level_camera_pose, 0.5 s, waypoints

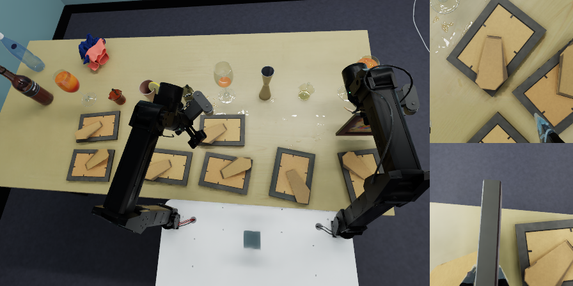R 415 743 330, 63 78 0, -5 4 -100, 13. L -164 716 319, 25 93 28, 57 9 -81, 82. Camera 943, -12 93 33, 99 13 0
R604686332563578500495504400013 L459679330525593528557509419082

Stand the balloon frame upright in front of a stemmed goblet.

R605690333564576493495496400000 L459679330525593528557509419081
